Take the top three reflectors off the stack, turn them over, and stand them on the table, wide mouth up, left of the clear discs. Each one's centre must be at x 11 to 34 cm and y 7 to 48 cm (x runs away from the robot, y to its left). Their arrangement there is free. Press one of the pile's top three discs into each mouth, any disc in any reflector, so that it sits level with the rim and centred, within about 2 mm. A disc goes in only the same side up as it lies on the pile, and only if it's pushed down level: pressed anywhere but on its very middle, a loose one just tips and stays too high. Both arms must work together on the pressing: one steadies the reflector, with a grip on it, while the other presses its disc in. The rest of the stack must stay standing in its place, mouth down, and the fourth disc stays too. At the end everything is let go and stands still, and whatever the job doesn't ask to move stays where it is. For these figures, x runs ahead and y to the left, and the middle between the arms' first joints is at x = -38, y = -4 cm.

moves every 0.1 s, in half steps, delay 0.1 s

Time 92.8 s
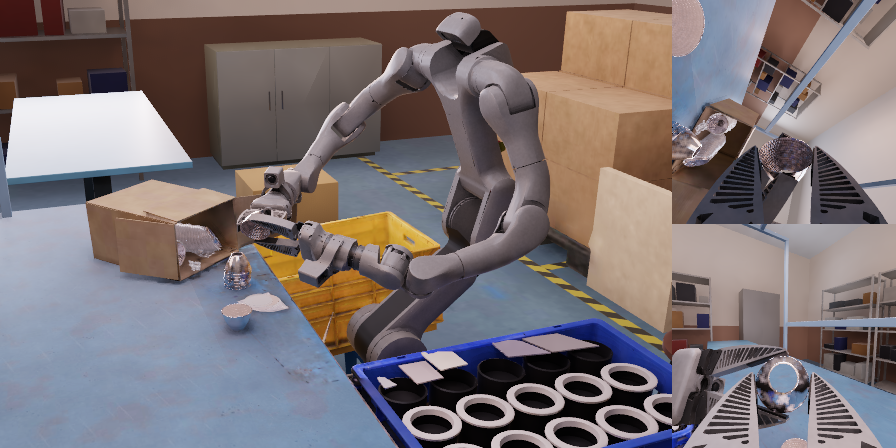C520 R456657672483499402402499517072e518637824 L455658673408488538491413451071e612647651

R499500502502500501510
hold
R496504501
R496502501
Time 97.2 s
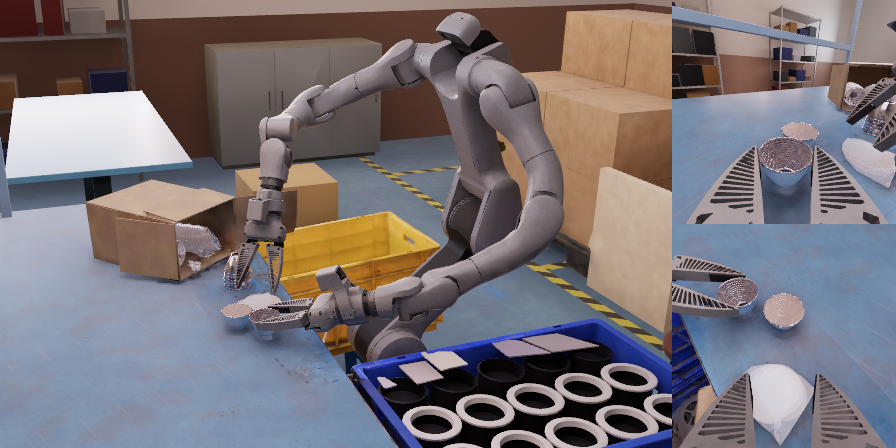C520 R454702685487586451403500526083e494621799 L462701644407526525525498597071e614636638

L497504497
hold
Re493490502 L498496499
Re493490502 L498496499
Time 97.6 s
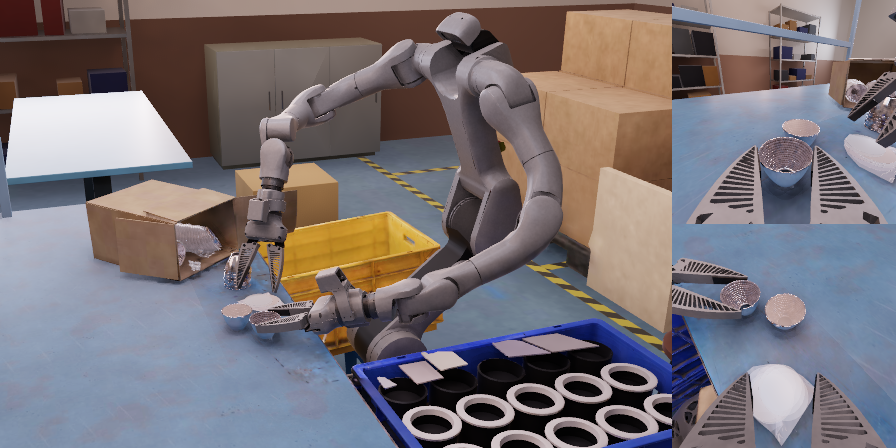C520 R454703685487586451403500526083e494621799 L462702644407527525525499597071e614636638

R494496498 L498496499
hold
hold
hold
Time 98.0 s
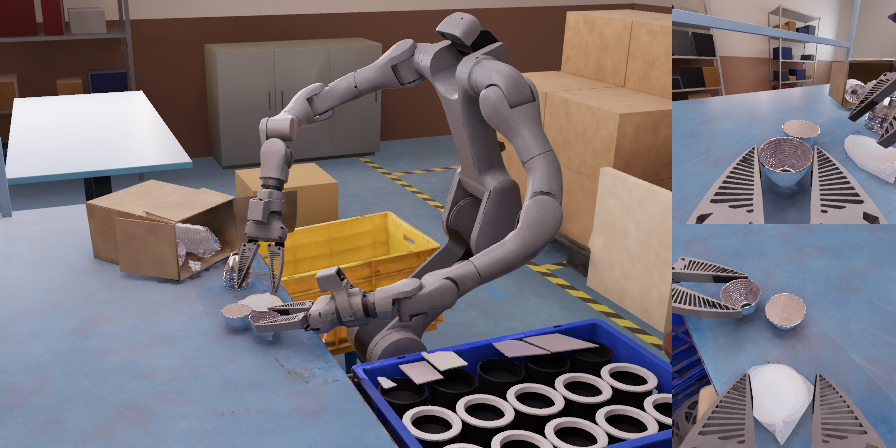C520 R454703685487586451403500526083e493620799 L462702644407527525526500597071e614636638

hold
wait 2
R500504500
R499510502 L500502500
R499512502
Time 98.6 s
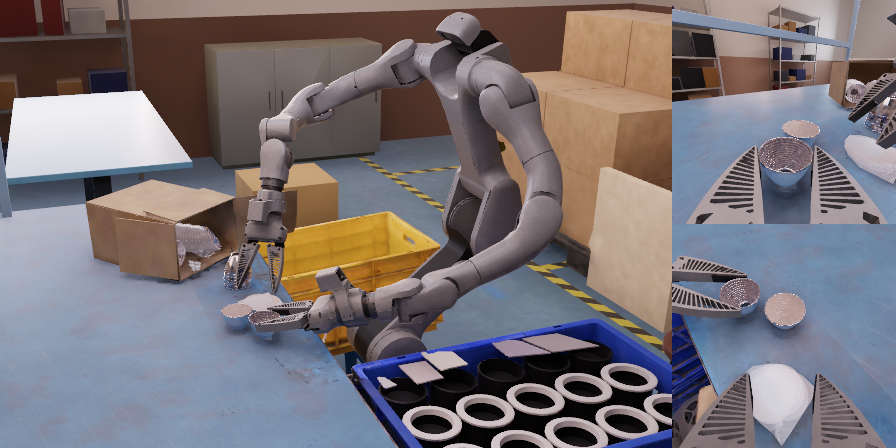C520 R454703685487586451403500526083e493620799 L462702644407527525525500597071e613636639

R501512503 L500502500
R505514504
R506516502 L500504500
R505518504503498499500
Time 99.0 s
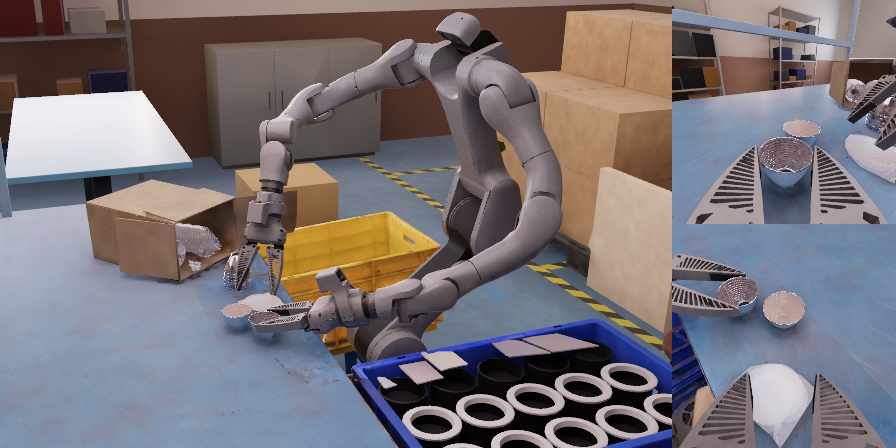C520 R453705685486586451403500526083e493620799 L462702643407527524525500597071e613637639

R505516504 L501504503
R504512499
R503512499 L501502503
R504514501 L500504500
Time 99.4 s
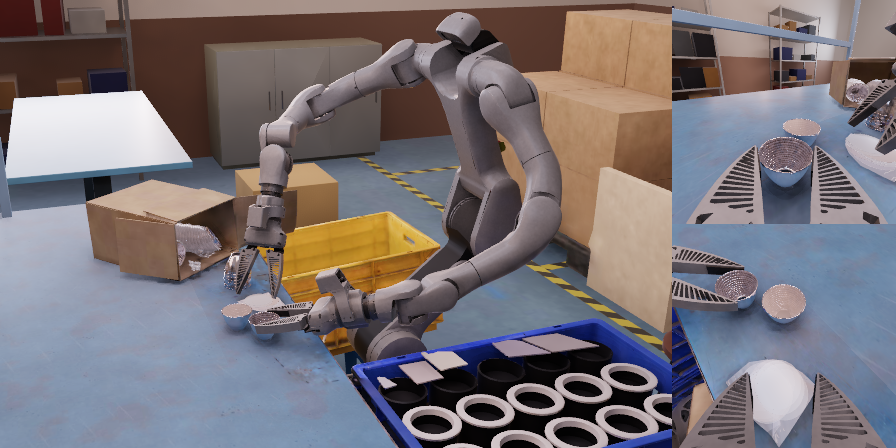C520 R453707686487587452403499525083e494620799 L462703644407526524525500597071e613637639

R506514502 L500504500
R506510502 L500502500
R506508502 L499502502
R506506500 L499504502
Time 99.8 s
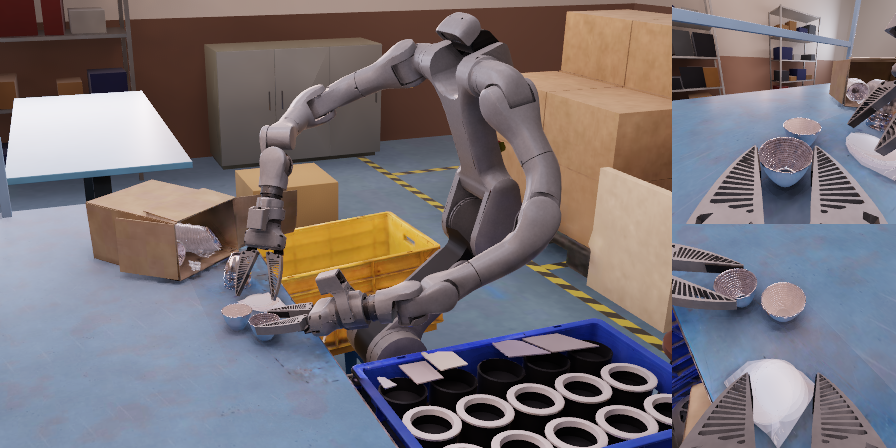C520 R453708686487587452403499525083e494621799 L462703643407527524525500597071e613637639

R506506502 L499504502
R506506502 L502506501
R506506502 L502506501
R504504499 L502508501
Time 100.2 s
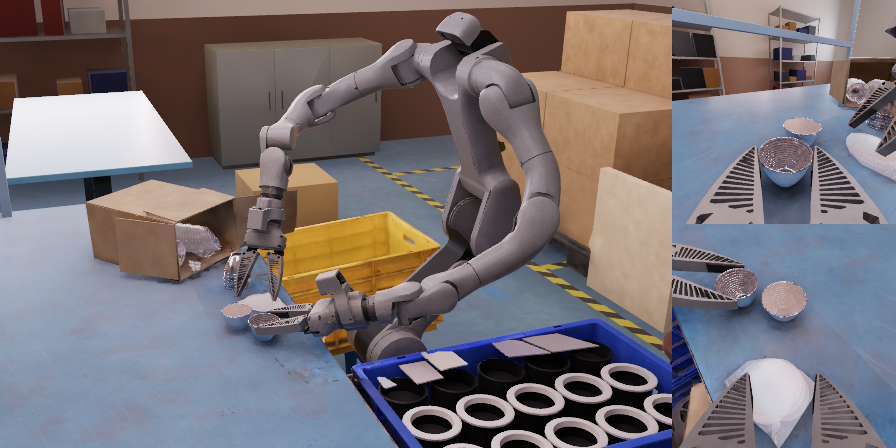C520 R454709686487587452403500525083e494621799 L461704643407526524525500597071e612637639

R500500500 L500500500
hold
hold
L501504498
